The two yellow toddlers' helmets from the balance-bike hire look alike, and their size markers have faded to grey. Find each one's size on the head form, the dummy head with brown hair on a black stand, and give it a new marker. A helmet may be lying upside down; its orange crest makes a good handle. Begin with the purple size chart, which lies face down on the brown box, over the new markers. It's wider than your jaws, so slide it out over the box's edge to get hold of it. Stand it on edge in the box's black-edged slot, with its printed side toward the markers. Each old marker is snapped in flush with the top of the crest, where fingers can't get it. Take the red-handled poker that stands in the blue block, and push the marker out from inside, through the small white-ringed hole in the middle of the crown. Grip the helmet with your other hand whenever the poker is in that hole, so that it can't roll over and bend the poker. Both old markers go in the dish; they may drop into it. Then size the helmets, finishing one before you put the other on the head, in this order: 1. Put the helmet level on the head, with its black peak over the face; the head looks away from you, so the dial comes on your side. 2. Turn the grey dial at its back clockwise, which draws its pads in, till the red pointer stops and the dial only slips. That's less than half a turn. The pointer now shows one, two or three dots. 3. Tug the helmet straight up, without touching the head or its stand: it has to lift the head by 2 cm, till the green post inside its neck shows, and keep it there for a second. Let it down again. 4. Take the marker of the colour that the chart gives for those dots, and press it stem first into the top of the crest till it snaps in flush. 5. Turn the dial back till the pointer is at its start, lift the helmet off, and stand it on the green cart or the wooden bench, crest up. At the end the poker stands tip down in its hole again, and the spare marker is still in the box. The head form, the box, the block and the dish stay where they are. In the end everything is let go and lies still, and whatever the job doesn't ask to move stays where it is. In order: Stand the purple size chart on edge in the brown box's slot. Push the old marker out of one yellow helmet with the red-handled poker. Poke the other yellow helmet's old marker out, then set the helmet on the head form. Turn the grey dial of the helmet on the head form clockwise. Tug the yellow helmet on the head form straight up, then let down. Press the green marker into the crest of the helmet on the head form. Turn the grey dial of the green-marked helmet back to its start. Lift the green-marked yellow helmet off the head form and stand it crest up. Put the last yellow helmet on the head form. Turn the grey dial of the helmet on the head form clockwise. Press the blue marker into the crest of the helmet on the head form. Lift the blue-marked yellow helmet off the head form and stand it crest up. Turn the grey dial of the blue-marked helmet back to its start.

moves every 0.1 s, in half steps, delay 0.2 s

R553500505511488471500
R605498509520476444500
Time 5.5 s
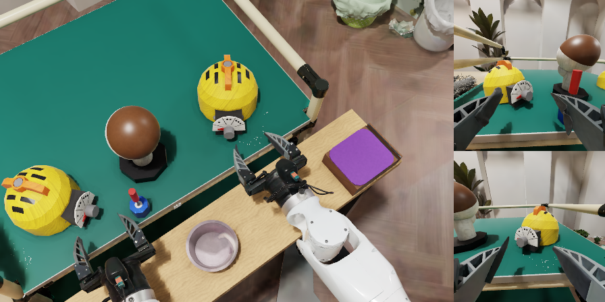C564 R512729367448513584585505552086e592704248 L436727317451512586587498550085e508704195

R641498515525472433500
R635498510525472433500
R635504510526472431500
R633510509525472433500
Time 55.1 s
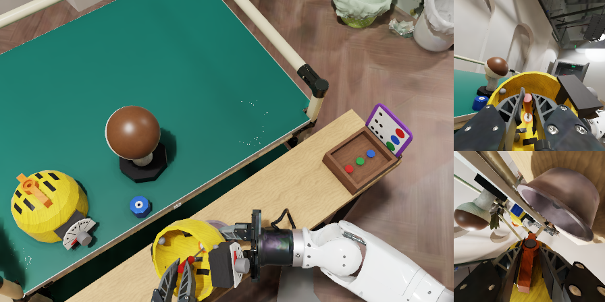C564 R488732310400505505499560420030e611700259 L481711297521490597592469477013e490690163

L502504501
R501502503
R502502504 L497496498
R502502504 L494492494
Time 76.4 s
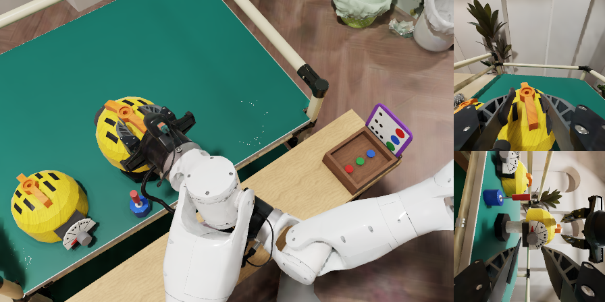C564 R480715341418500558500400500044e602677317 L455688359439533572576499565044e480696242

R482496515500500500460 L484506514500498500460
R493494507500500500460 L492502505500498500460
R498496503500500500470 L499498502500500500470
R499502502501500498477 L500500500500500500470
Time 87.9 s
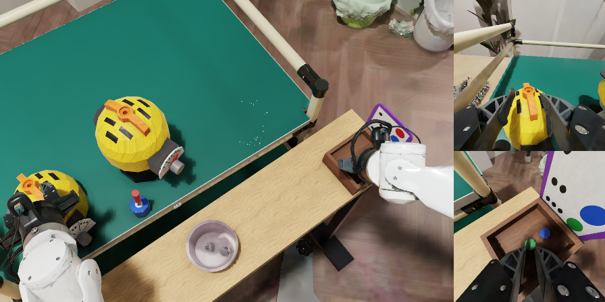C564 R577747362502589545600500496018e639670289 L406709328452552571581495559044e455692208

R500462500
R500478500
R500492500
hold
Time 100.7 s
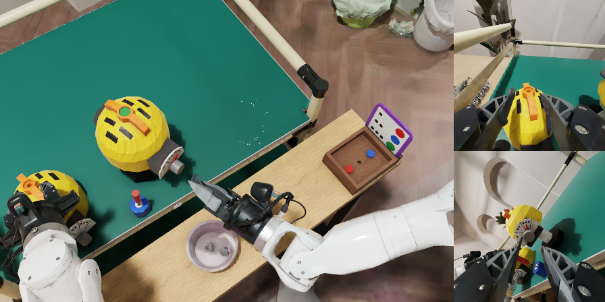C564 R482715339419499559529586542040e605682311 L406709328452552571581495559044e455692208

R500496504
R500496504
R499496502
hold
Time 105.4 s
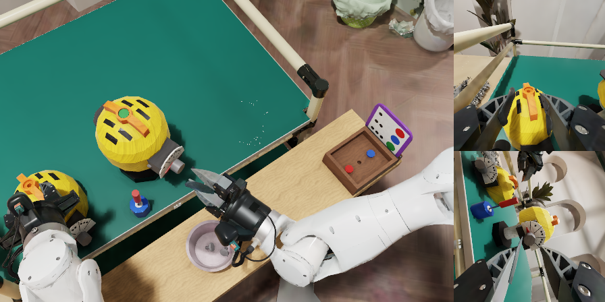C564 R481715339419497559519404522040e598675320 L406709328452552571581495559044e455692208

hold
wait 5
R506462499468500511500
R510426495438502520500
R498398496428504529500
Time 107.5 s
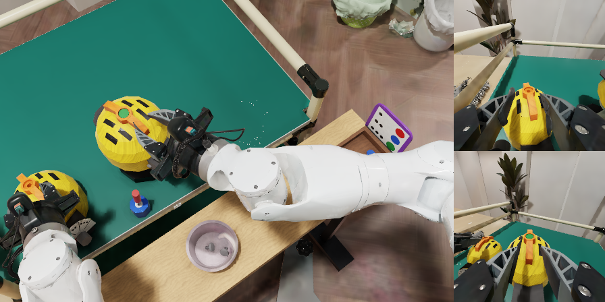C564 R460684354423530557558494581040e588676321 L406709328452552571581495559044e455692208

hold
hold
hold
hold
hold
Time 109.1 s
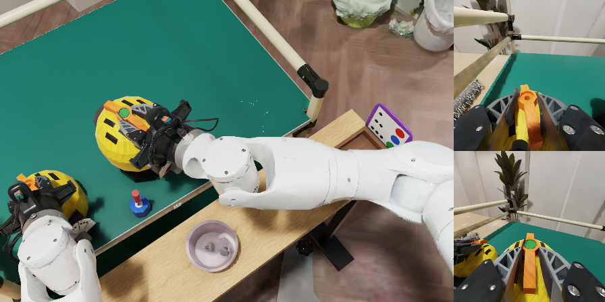C564 R450690361424530557558495581029e579676321 L401718337452553570581496559031e454691216

R502500501500500500472 L502500501500500500470
R502488501 L502484501
R502476501 L500468500
R501464503 L498452503
R501454503 L495444504
R501464503 L494462501
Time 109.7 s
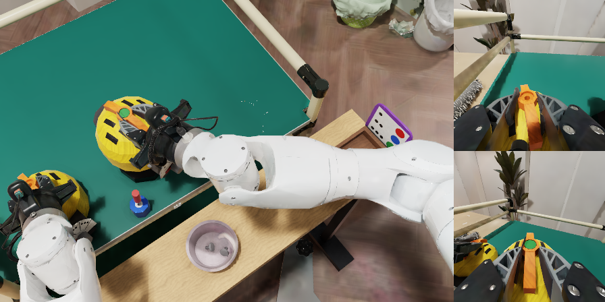C564 R450689361424532556558495581029e579676322 L402716336452554569581496559031e453691216

R502480504 L496480502
R501492506 L496492500
R501492506 L496492500
R502492504 L496492500
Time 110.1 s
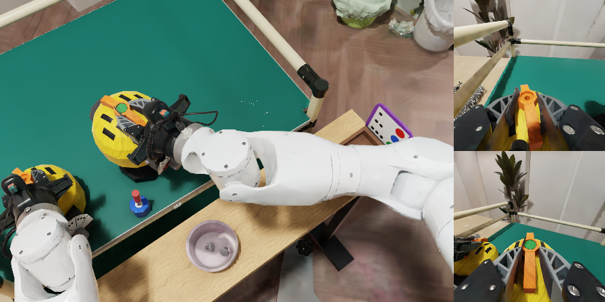C564 R450685361424531556558495581029e579675322 L402711337452553570581496559031e453690217

R501490503 L496492500
R501492503 L497494501
R501496503 L499496502
hold
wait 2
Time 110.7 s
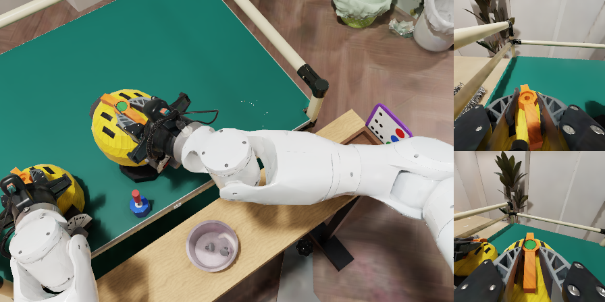C564 R450684361424531557558495581029e578674323 L401710337452553570581496559031e453690217

hold
R500460500
R500422500
R497392501
R497396498
R512416507
R528436520
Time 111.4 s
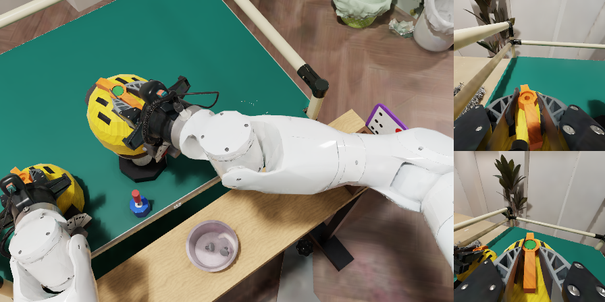C564 R451667362424531557559495581029e578670325 L401710337452553570581496559031e453690217

R560472544e551494505 Le490492494
R578492556e574498501 Le490492494
R588522566497502498490
R583534563497504498490
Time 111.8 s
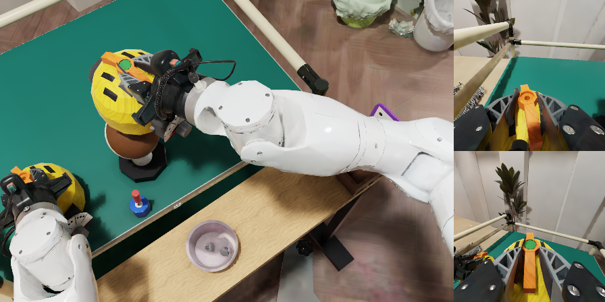C564 R458659368423530557558495581029e583667327 L401710337452553570581496559031e452690217

R575552561493508496490
R567568558493512493490
R557592556487516490490
R551608555485520491490
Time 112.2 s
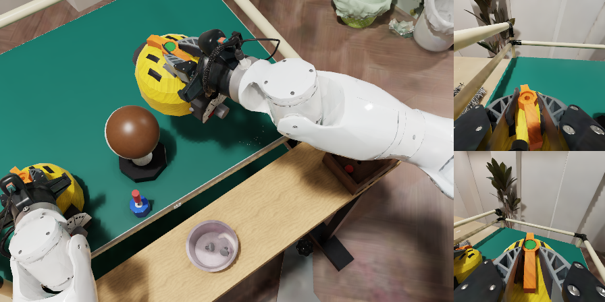C564 R475665381426533559561496579029e597667325 L401710337452553570581496559031e452689217

R546620552483522489490e498536480
R544626551484522488490e488538481
R542626550481522488490
R543624552483522489490 Le491492495
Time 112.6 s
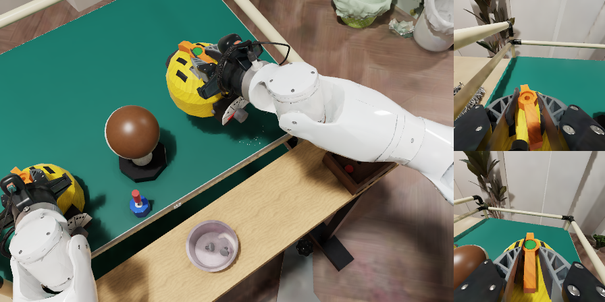C564 R485685392438543565572498570029e599670323 L401710337452553570581496559031e451689216

R532612539486518492490 L525452506505502503490e494496499
R523604524490512494490 L551404513508504510490
R511576509493506496490 L571376523513506510490
R506556499 L571380523512506507490
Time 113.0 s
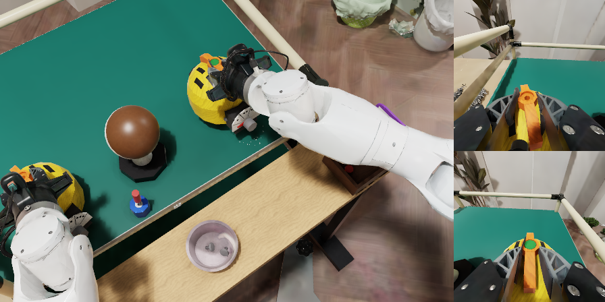C564 R492707402450552569581500559029e596675321 L404704337451551570581497559031e451688217

R496534495 L569380522512504507490
R497528493 L569380522511504509490
R499518494498498499516 L575394530512502507490e501484552
R499512494498498499516 L577408536510500506490e500478561
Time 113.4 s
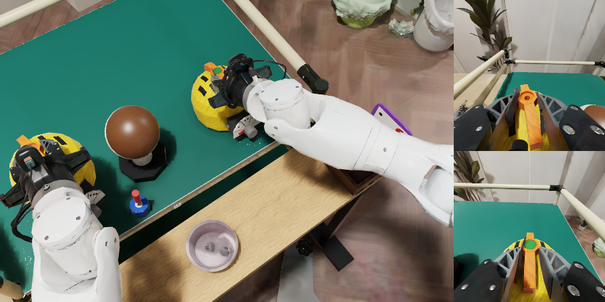C564 R493715403452554569582499557029e595677319 L417681341449543575582499557031e453689223

R515488476500500500514e522510488 L584432547506498506490
R529468457502500501500e545508481 L587446554504496505490
R525472440512494496500 L592468564502494501490
R514484431522488488500 L592480568500492500490e551476588
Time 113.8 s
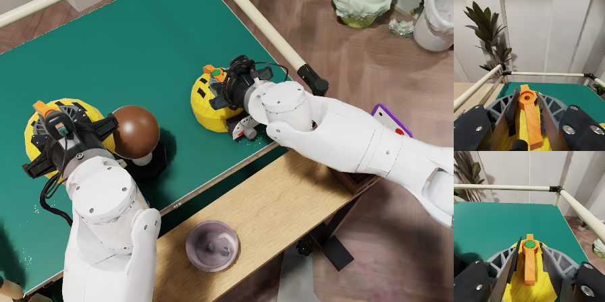C564 R495713400452553570582499557043e597678318 L431664348445536575581499559031e456686236

R493506416535478477500 L583502560501492498490e545478568
R483518410548472468500 L568518549500494500490
R477532401551470463500 L542548531
R477532401554470463500 L526566519497498501490
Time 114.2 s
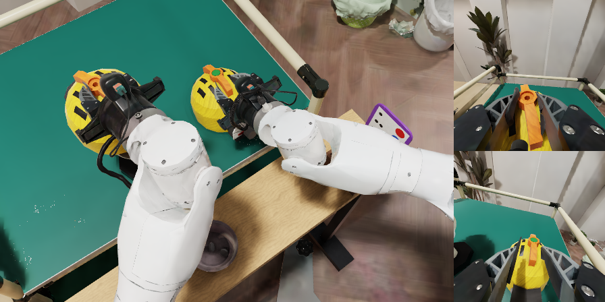C564 R496706386449538577572471563044e605677316 L448662360439535572576499565031e466684250

R477532404554468463500 L510582506
R478534406554470463500 L506588501e517532473
R479530409555472464500e499508494 L501580498e518532471
R477530408554470463500e495508497 L504574498
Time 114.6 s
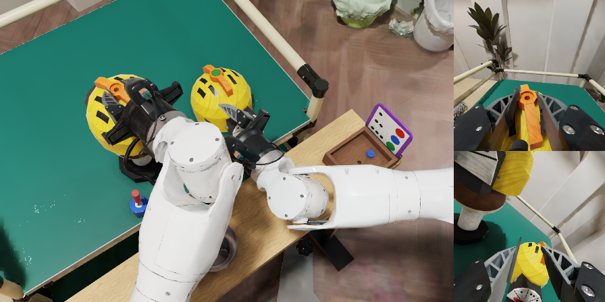C564 R491708370441520578551435556044e607677315 L451673363438534571575499566031e469685251

R480534407553472460500 L504554500
R480530410556472462500 L503546499
R479526419551474468500 L503538499
R482528430543478468500 L504536500
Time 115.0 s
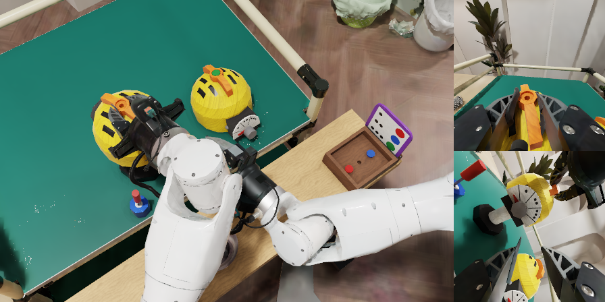C564 R486710353428504570521406528044e606677315 L451685363438535571575499566031e471690246

R487522452530484478500 L504522500
R493516470518490485500 L503510499
R500514488508496491500 L503506499
R501510494 L503506499
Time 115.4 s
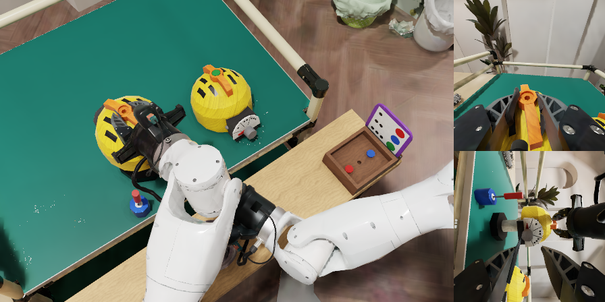C564 R482713340419499559502400500044e603675318 L451690363438535571575499566031e471690245

R502510497 L503506499
R503510499 L503504499
R503510499 L503504499
R503510499 L503504499
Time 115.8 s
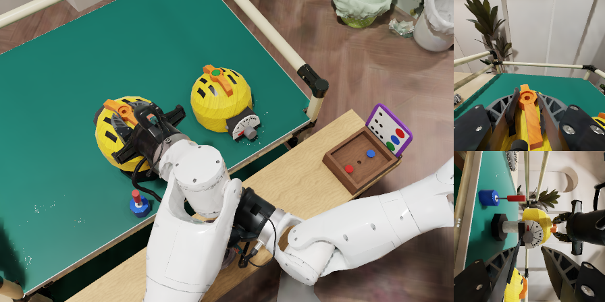C564 R482713339418499558501400500044e603675318 L451690363438535571575500566031e471691245

R503508499 L503504499
R502506501 L503504499
R502506501
hold
hold
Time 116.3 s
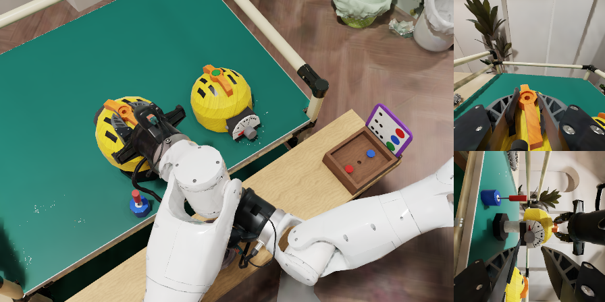C564 R482713339419500558500400500044e603675318 L451690363438535571575499566031e471691245

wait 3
R485500509
R471500520
R465494526
R470494526501500498500
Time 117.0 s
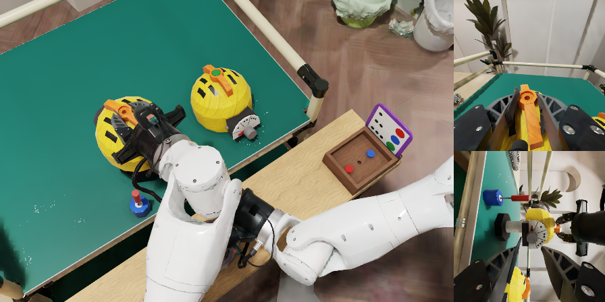C564 R481715340419501558499400500044e602675319 L451690363438535571575499566031e471691245

R476494520
R480492518
R486494510502500501460
R494494506502500501460
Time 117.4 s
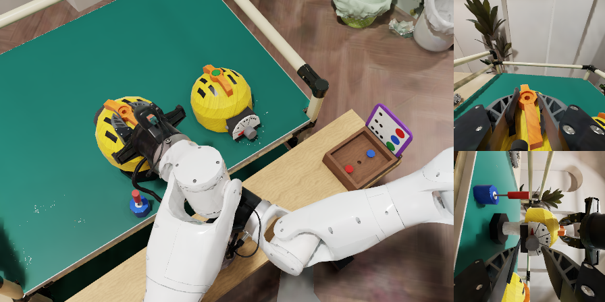C564 R475715344419502558498400500044e597676320 L451690363438535571575499566031e471691245

R498496503500500500471
R499500502500500500478
R499500502500500500477
R499500502500500500477
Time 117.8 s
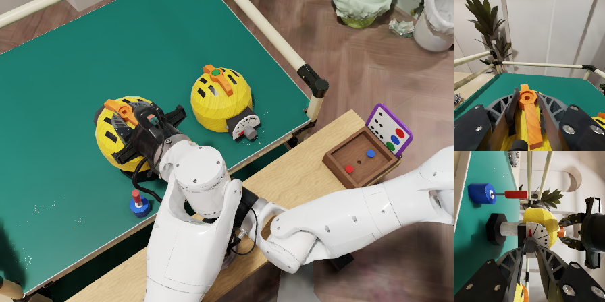C564 R474714345418501558499400500024e597676319 L451690362438535571575499566031e471691245

R499500502469500521490
R501500503438500544490
R501498503428502552490e525542456
R501500503428502552490e519540458
R501500503426504551490
R501498503428502552490
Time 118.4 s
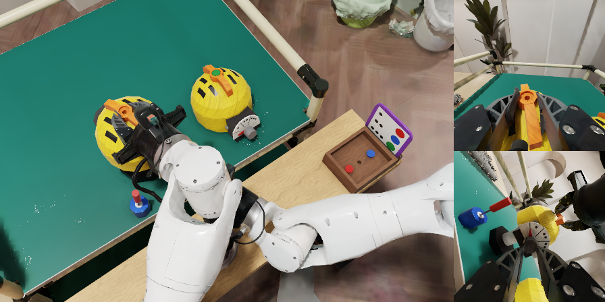C564 R474714345418501557531417546024e600682314 L451690362438535571575500566031e471691245

R501498503428502552490
R501498503429502550490
R501498503429502550490
R501498503429502550490e508528460
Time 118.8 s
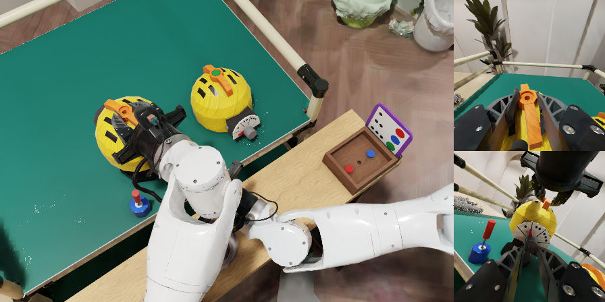C564 R474714345418501558553461575024e602687308 L451690362438535571575500566031e471691245

R501498503429502550490e507528458
R502498504428502552490
R502498504428502552490
R502498504429502550490
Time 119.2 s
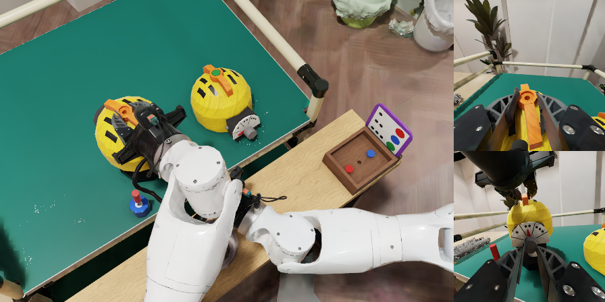C564 R474714345418501557556525579024e603692301 L451690362438535571575500566031e471691245

R502498504429502550490
R502498504429502550490e497528451
R502498504460502530490e497520463
R502500504490504508490
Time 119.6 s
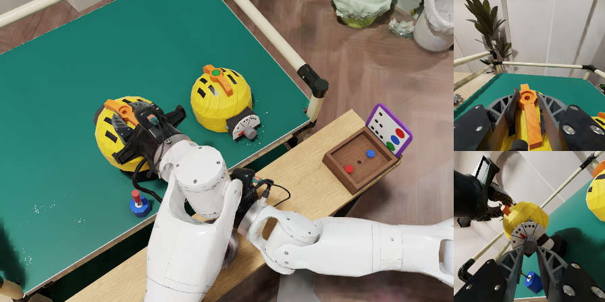C564 R474714345418501557536579550024e604695296 L451690362438535571575500566031e471691245

R501498503500502500517
R501498503500500500517
R501498503500500500515
R501496503
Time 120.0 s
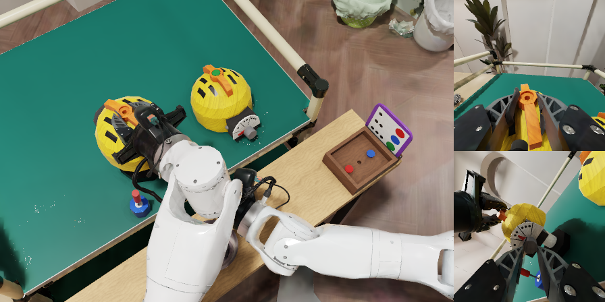C564 R474714345418501558530586541031e603697291 L451690362438535571575500566031e471691245

R501498503
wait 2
R517498492
R531498479
R540504470
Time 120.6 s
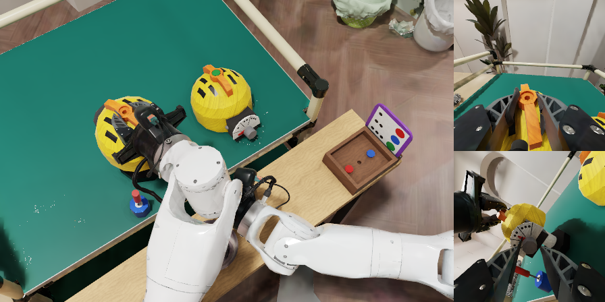C564 R475714345418501558530586541040e604697291 L451690362438535571575500566031e471691245

R539504468
R524504480
R509502489
hold
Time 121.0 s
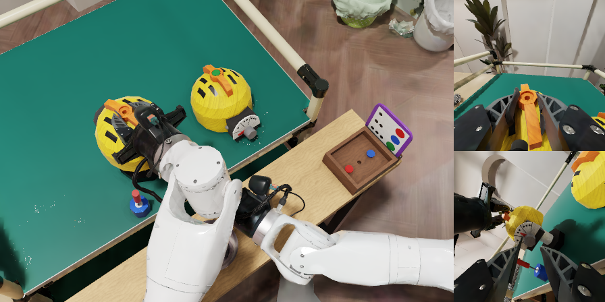C564 R482714340418501558530586541040e610695290 L451690362438535571575500566031e471691245

hold
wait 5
L500492500
L500482500
L499474502
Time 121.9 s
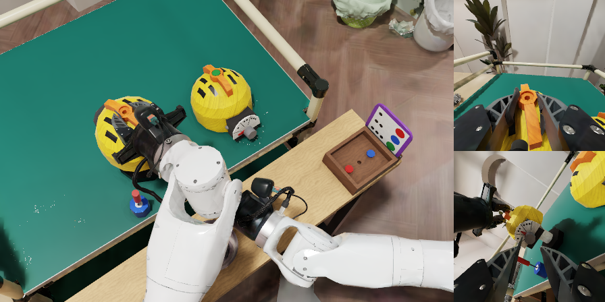C564 R482714339418501558530586541040e611695289 L451690362439535571575500566031e471691245

L499466502
L498456503
L496450502506500501490
L495458504506500501490
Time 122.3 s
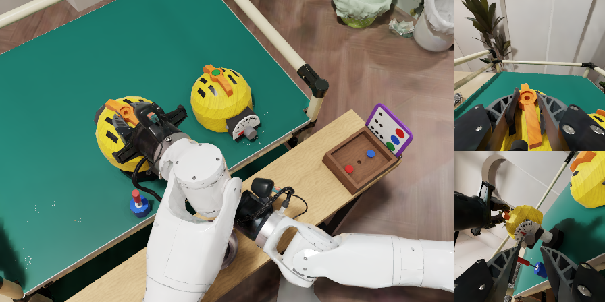C564 R482714339418501558530586541040e611695289 L452689362439538570576501565031e471690246

L495468504506498501490
L496474502
L496476502
L496476502
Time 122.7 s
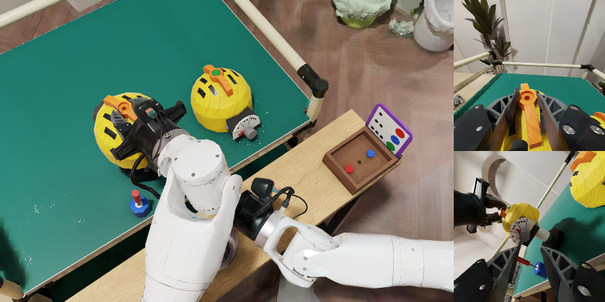C564 R482714339418501558530586541040e611695289 L452686362440537570576500565031e471690246

L496476502
L496480502
L499488502
L499494502
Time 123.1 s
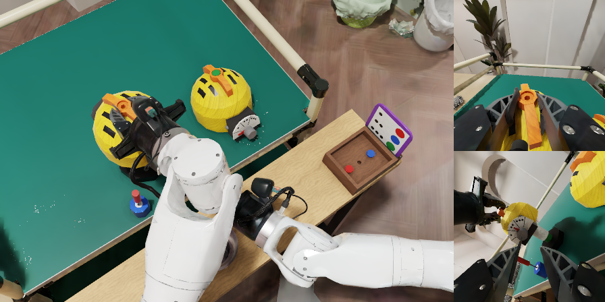C564 R482714339418501558530586541040e611695289 L451684362439536570576500565031e471689247

L499496502
hold
hold
hold
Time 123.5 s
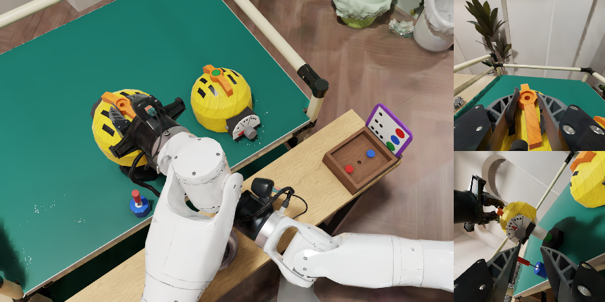C564 R482714339418501558530586541040e612694289 L451684362439535571575500566031e471689247

R528506482520506482500
R558510463541512464500
R583522469515532460500
R594526488487554464500
R597518494475562468500
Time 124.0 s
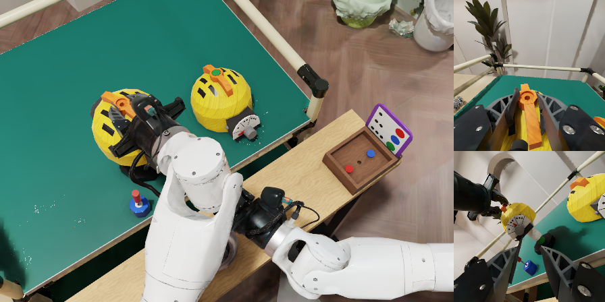C564 R491715337424505565548572550040e615693288 L451683363439535571575499566031e471689247

R598520497471564468500
R600518505472558469500e467536428 L500512500
R601518511472550469500e468530426 L500526500
R611520519471538470500 L501534498
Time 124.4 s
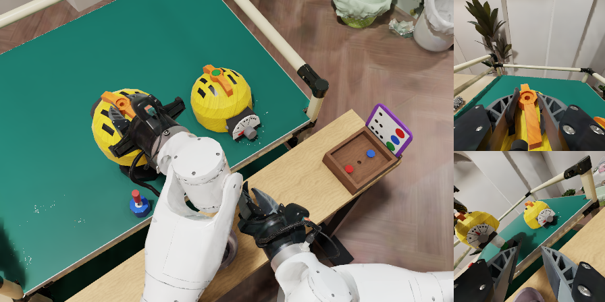C564 R512720337464532588580559511040e614697279 L451683363439535571575499566031e471689247

R612516524470528472500 L502538497e510514487
R615512534471514470492e529490468 L502532497e511512490
R615510538472504473492e540482461 L502530497
R626516540467494477490 L501520498498500499515
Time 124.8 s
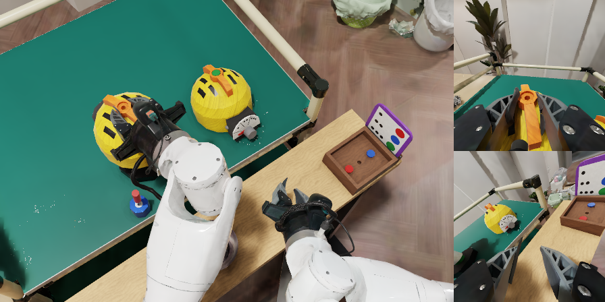C564 R536725342496557582592535480037e616697271 L451688363439534571575499566031e472691246

R629512549466486479494 L501512498497500501515
R632504556469480478495e584434509 L519492474499502502513
R632504556469480478500e571434506 L534482448500502504500
R630508552469482481500 L517488431501508506500
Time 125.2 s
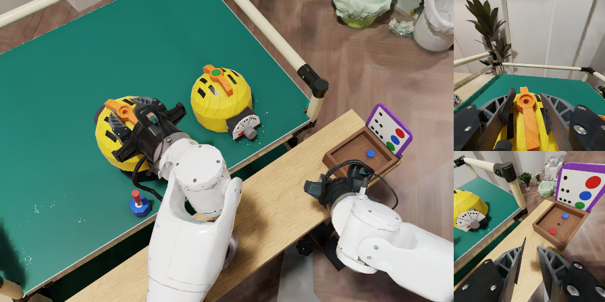C564 R560729349498577563598515484027e629688270 L452687362439533572575498566044e472692243

R626512555470482479500 L491498424501514506500
R587528538481490486500 L445512410503518507500
R548540525493498493500 L421520404505524508500e420498345
R517540503 L409526404502522508500e424480338
